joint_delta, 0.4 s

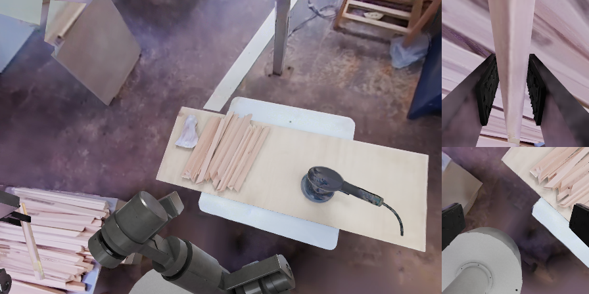R joints 150 -109 -120 -89 22 127 16, 413 9 306, 27 20 -94, 56 -83 -1, 94. L joints -98 -73 77 -115 -31 133 -38, 313 567 129, -14 -18 -98, 57 -82 7, 22. Camera 368 -272 984, 32 19 -93, 15 -98 -14

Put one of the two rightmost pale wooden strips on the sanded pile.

R500500500500500500500499 L500500500499500501500512
